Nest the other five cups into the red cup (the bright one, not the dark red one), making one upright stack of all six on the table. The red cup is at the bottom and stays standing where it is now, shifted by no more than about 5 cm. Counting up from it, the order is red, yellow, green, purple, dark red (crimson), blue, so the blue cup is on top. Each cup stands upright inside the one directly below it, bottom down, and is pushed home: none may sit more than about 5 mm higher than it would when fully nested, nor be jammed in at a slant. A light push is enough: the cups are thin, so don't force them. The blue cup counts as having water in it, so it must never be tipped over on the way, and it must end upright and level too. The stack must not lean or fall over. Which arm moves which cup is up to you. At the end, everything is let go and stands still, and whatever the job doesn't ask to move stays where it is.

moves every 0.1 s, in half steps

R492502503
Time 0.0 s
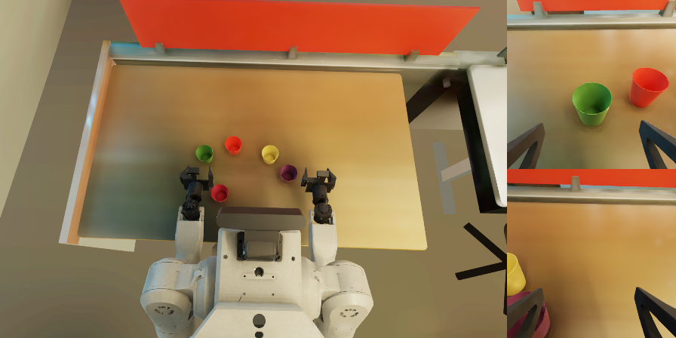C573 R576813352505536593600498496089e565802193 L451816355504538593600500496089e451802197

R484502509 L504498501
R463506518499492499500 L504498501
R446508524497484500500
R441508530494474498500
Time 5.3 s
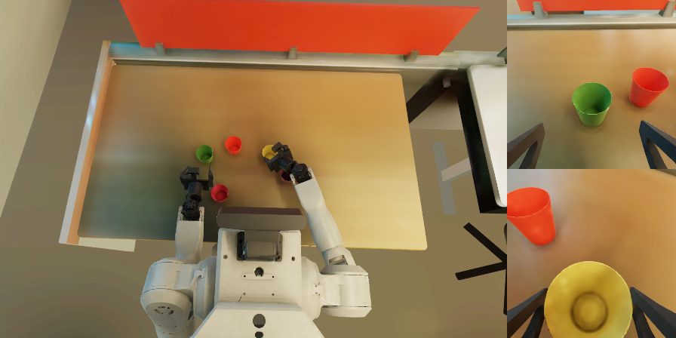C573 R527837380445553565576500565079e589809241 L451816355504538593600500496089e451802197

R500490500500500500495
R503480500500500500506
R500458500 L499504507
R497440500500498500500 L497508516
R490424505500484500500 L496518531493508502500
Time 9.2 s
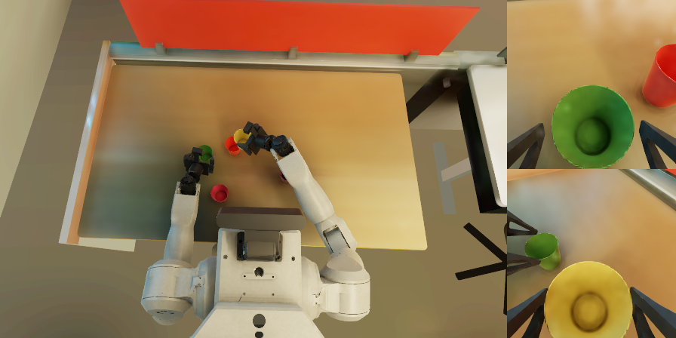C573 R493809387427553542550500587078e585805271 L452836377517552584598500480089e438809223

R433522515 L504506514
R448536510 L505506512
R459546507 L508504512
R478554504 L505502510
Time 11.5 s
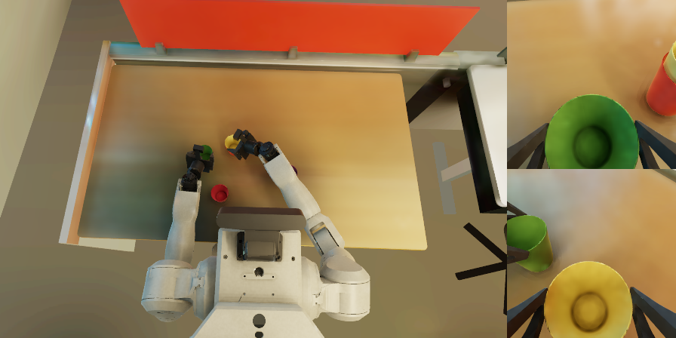C573 R484832390426553543550499587078e575806271 L452837380517552584598500480078e438810227

R501506496
R503506497
R503506497
R501504499
R501504499
R501504499
R501504499
hold
R501504499
hold
R503498503500498500514 L499490501
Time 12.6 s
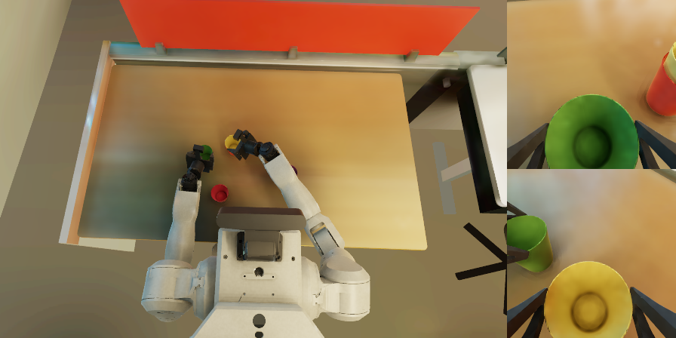C573 R484832390426552543550499587080e575806271 L452837380517552584598500480078e438810227

R505494507499498499512 L497482500
R506488508500500500509 L497460500
R501470511 L497442503
R498466506 L500426503501512499500
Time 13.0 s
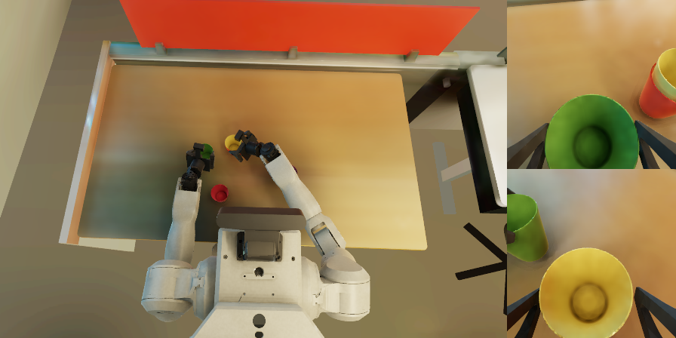C573 R486835389428555541550501587089e576806271 L454831380519553583598499478078e437810227

R499466504 L499420504501522499500
R503462503 L492416506503530503500
R506460502 L489418506504534504500
R511450496 L496420504503536503500
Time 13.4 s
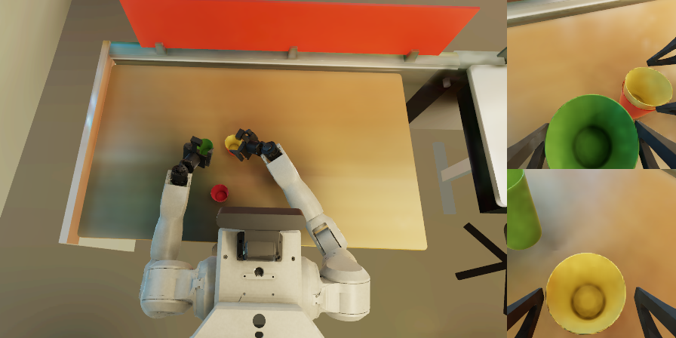C573 R487830389428555542550500587089e578806270 L455816380537552577591498458078e423807232

R518444492 L493422505502534504500
R534442482503502503500 L495430506501522501500
R548448476503506503500 L496440507501510501500
R556462467503510503500 L506462505e473488519
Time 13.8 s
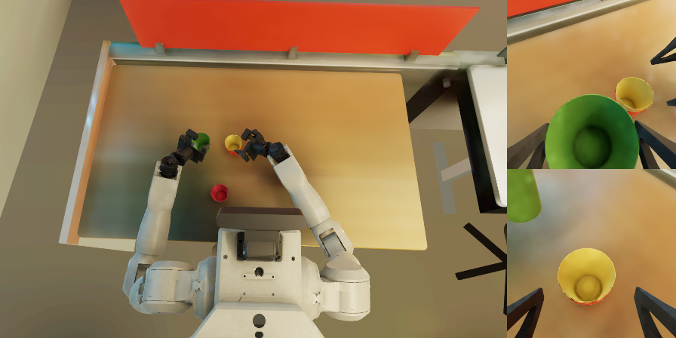C573 R495822385428554544552500585089e584807265 L455804381546552572585499447078e411802239

R557476460503514503500 L514478502e478490513
R554484457503516503500 L506490500
R553488456503516503500 L496492502
R554490457503516503500 L499496501
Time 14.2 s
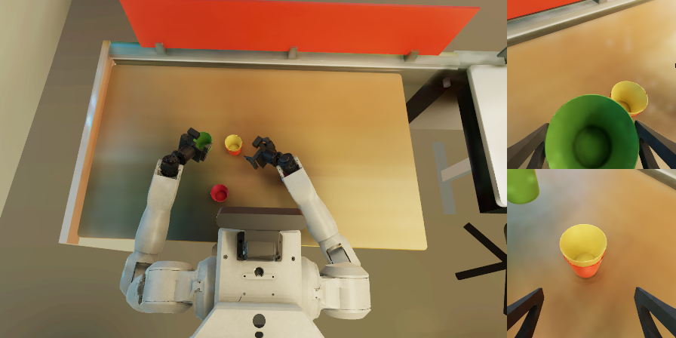C573 R507821377434554552562500579089e589808251 L456803381547552572584499446078e409801240

R556490458503518503500 L500496500
R556492458501518501500 L500496500e483492501
R554492457501518501500 Le480490501
R553490459503518503500
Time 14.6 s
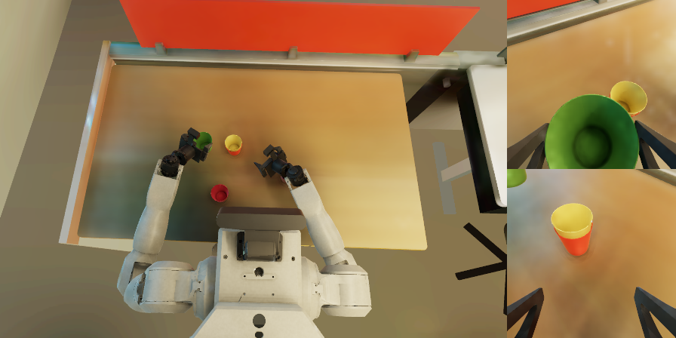C573 R519822369442555560572500569089e591808236 L456803381547552571584499446078e407801240

R554490460503518503500
R553490459502516504500
R554490460503516503500
R556490461503518503500 Le480490501
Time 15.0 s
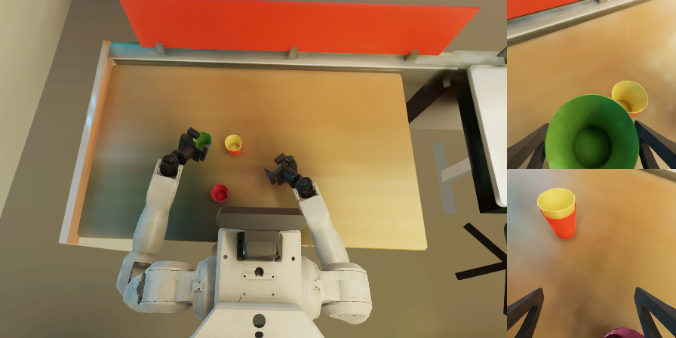C573 R531822361450555567580500560089e592807221 L456803381546552572584499446078e406800240

R554490460503518503500 Le476488503
R553490459503518503500
R553488461504518504500 L496498502
R547492465504514504500
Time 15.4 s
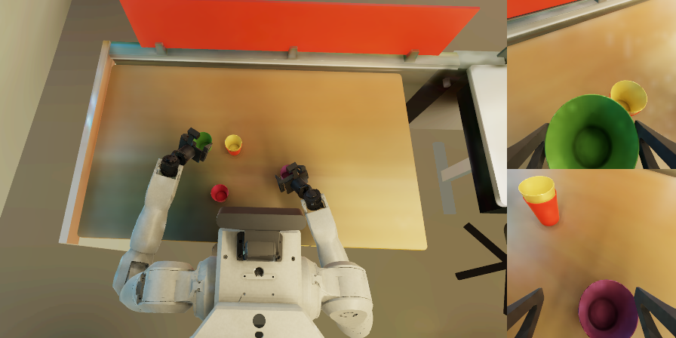C573 R544823352459555572587500550089e592803208 L456803381547552571584499446078e404799241

R546494469503512503500
R537498477503508503500 Le479488503
R533498484506506502500 Le476486503
R522504493506504502500
